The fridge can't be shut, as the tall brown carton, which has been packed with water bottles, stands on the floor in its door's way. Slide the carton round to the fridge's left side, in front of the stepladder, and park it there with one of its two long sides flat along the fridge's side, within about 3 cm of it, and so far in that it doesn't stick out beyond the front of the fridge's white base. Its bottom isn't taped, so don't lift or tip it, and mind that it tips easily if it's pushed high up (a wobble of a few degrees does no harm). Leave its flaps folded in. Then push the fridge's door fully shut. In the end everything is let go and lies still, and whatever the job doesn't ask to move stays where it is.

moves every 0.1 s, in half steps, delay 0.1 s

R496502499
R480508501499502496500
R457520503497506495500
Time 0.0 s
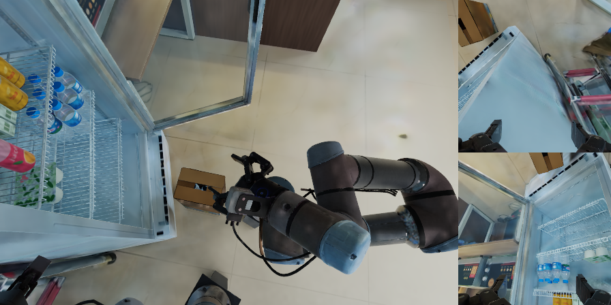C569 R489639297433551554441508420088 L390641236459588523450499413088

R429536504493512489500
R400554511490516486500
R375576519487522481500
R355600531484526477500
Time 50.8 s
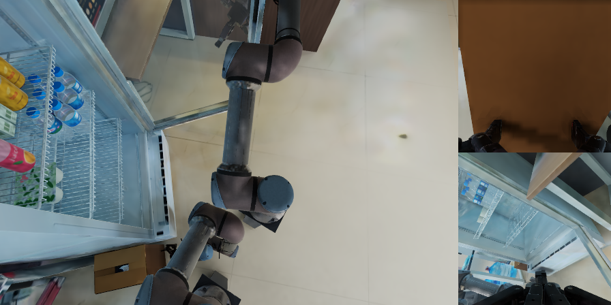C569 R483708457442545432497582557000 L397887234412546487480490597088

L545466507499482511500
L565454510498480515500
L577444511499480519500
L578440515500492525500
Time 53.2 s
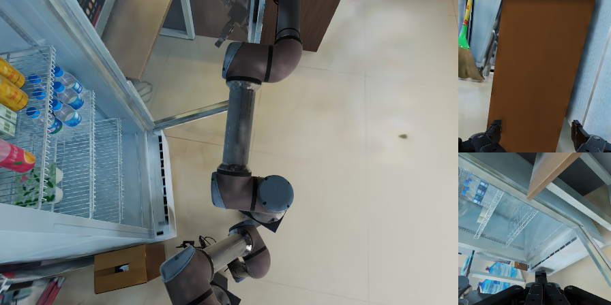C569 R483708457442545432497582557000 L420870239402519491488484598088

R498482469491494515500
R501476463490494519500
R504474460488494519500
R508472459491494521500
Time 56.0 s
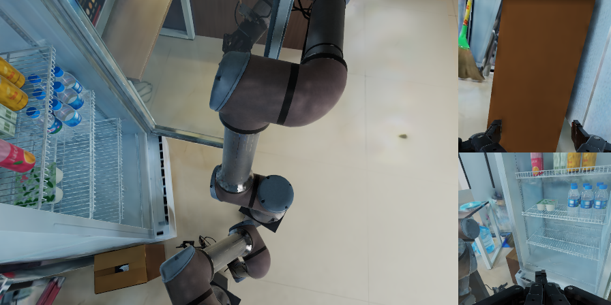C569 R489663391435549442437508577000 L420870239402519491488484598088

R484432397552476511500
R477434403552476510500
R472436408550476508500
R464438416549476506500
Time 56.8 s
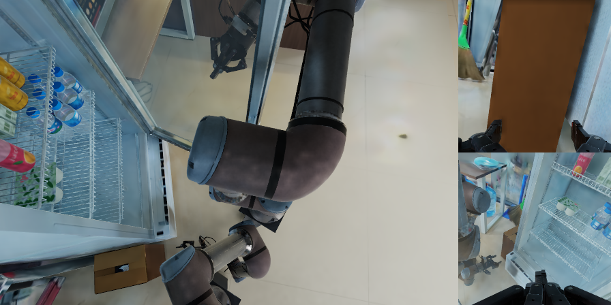C569 R482647370442566453423474559000 L420870239402519491488484598088

R429442454536476497500
R424442468534476496500
R420442479530476495500
R418440488525476492500
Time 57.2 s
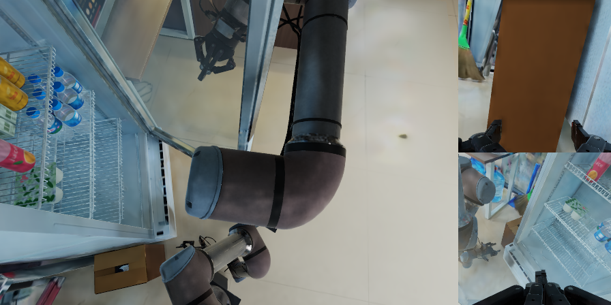C569 R474641364447574458418467546000 L420870239402519491488484598088

R417440496523478492500
R416440503520478491500
R416444509516480492500
R417442513516480490500
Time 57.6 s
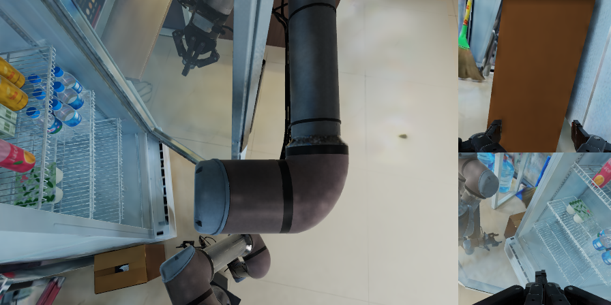C569 R464634364453579461413466534000 L420870239402519491488484598088

R415442515516482490500
R415442515516482490500
R414442518516484492500
R414444511516486492500
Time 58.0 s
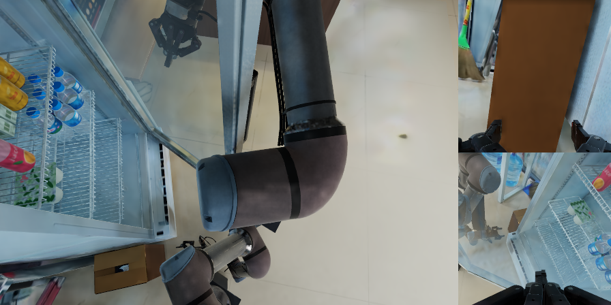C569 R454627365460584463409467525000 L420870239402519491488484598088

R415444505517488494500
R425444482511496495500
R435442463507504496500
R441442447499512496500
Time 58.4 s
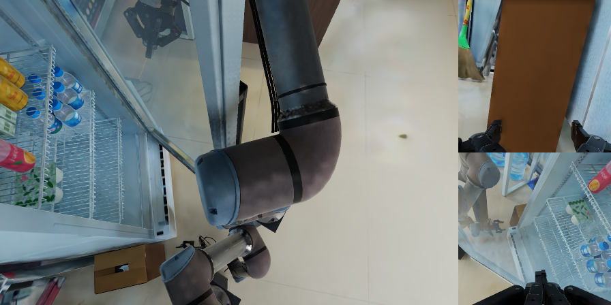C569 R444620366464587467407469519000 L420870239402519491488484598088

R443442438495518495500
R443442436488524495500
R442440434486526495500
R441442437485526498500
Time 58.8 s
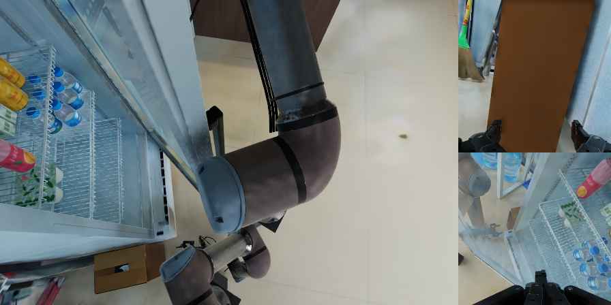C569 R437613359464587468408471525000 L420870239402519491488484598088

R440442441482526502500
R438444443483522506500
R437444446484520508500
R435446448486516510500
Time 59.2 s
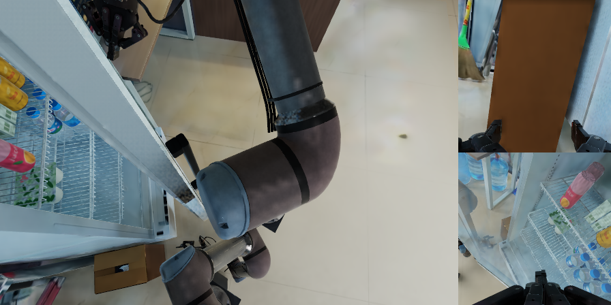C569 R430606352460585466411473537000 L420870239402519491488484598088

R436446452488514509500
R435448455490510511500
R436448459492510510500
R437452462492508510500
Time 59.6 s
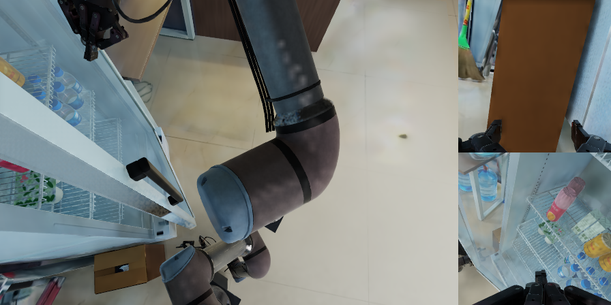C569 R422599346454582465415471544000 L420870239402519491488484598088

R440454466494506510500
R443458471494504508500
R446460474494504508500
R451464477496504507500
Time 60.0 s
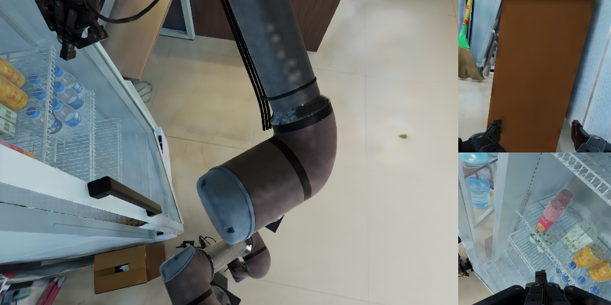C569 R415594342450579464417469547000 L420870239402519491488484598088

R456468480496504507500
R461472483498502507500
R463474485497502505500
R468476488
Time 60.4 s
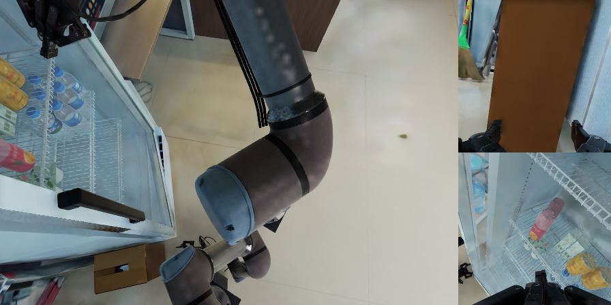C569 R410590339447577463419468549000 L420870239402519491488484598088

R470478489497502505500
R475482490
R477486491
R484490494
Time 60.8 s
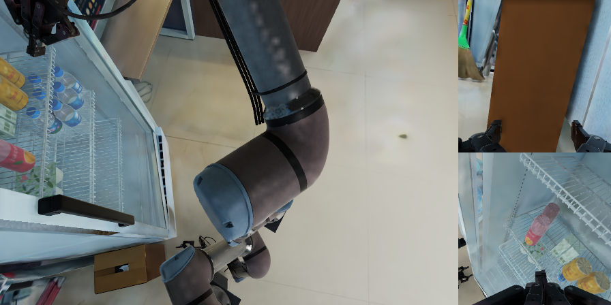C569 R406587338446575463420467550000 L420870239402519491488484598088

R489494497
R493496498
R496498499
hold
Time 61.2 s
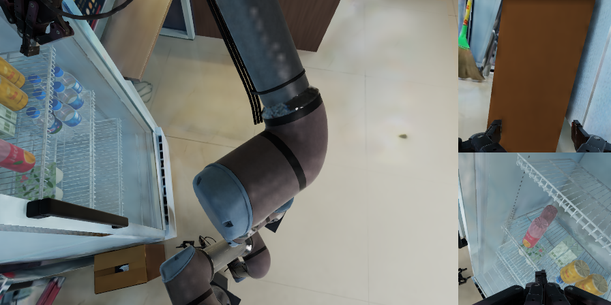C569 R405586337445575463420466550000 L420870239402519491488484598088

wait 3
R498500500
hold
R498500500
R496500499
R496500499
R496500499
R496500499
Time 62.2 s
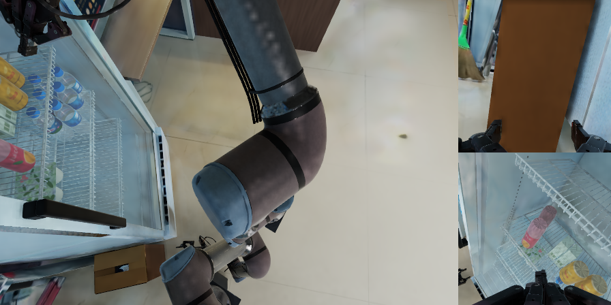C569 R404586337445575463420466550000 L420870239402519491488484598088

R496500499
R496500499
R496500499
hold
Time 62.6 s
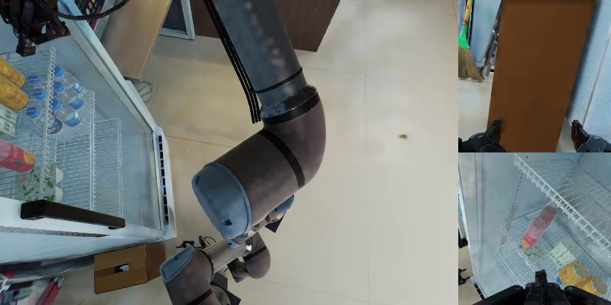C569 R403586337445575463420466550000 L420870239402519491488484598088

R496500499
hold
R500500500
hold
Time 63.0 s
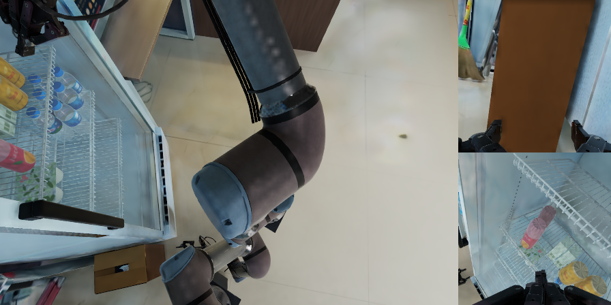C569 R403586337445575463420466550000 L420870239402519491488484598088

R502500500
R504500501
R506500500
R509500502
R508500500
R524488504
R539476507
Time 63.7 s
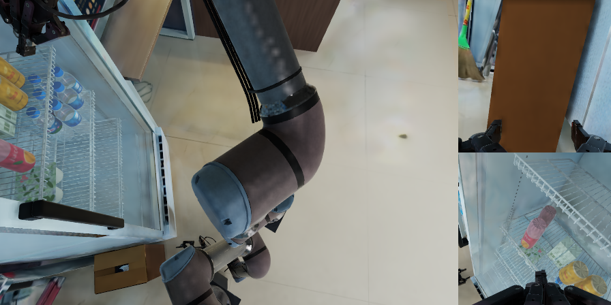C569 R403586337445575463420466550000 L420870239402519491488484598088

R560460509500500500526
R575448512500500500526
R584442514500500500540
R587440517500500500540
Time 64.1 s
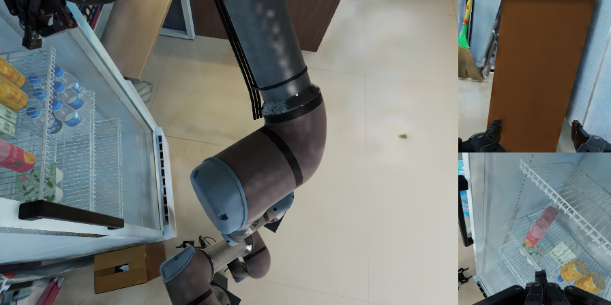C569 R409582338445575463420466550006 L420870239402519491488484598088

R579448517500500500540
R570454515500500500540
R554466511500500500540
R543474508500500500540
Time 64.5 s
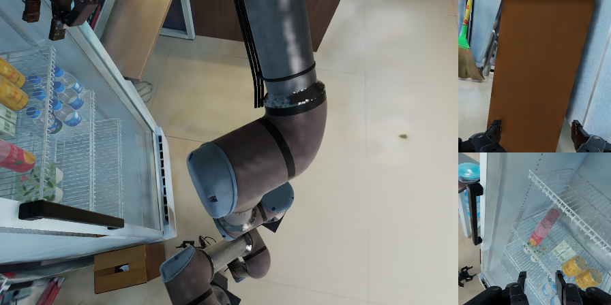C569 R419575340445575463420466550044 L420870239402519491488484598088

R528484505500500500540
R519490503500500500527
R511494501500500500515
R506498500500500500509
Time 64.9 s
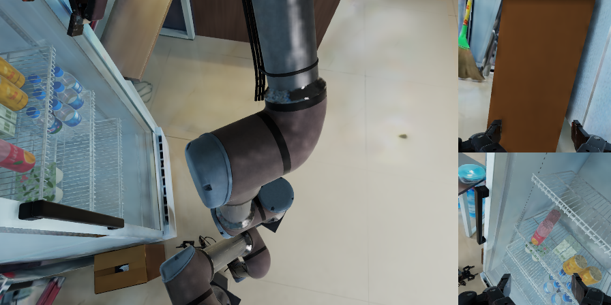C569 R423573341445575463420466550082 L420870239402519491488484598088

R504500501
hold
hold
hold
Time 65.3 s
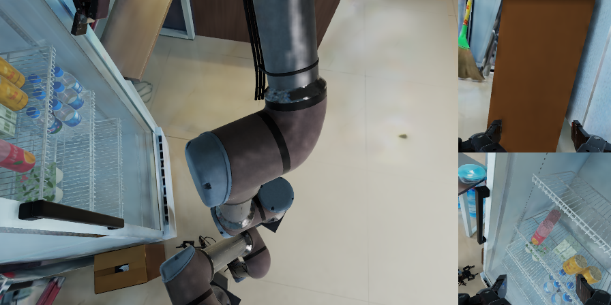C569 R423573341445575463420466550088 L420870239402519491488484598088

hold
hold
hold
hold
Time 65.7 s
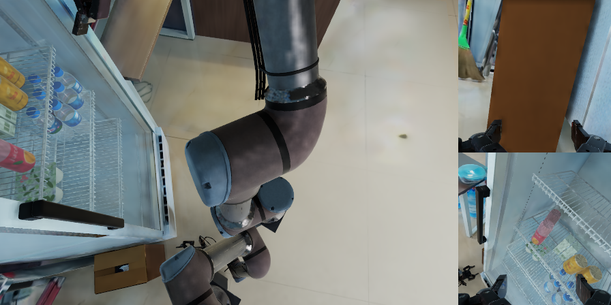C569 R423573341445575462420466550088 L420870239402519491488484598088

hold
hold
hold
hold
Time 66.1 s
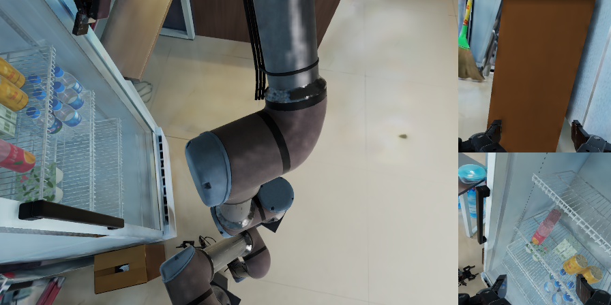C569 R423573341445575462420466550088 L420870239402519491488484598088

hold
hold
hold
hold
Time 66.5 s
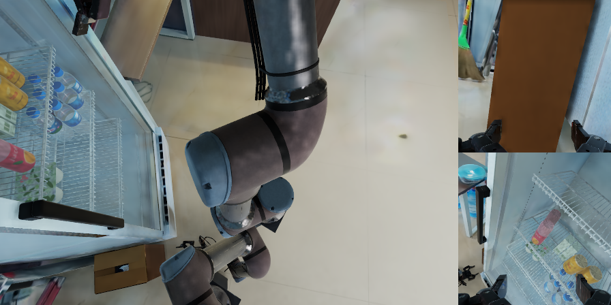C569 R423573341445575463420466550088 L420870239402519491488484598088

done
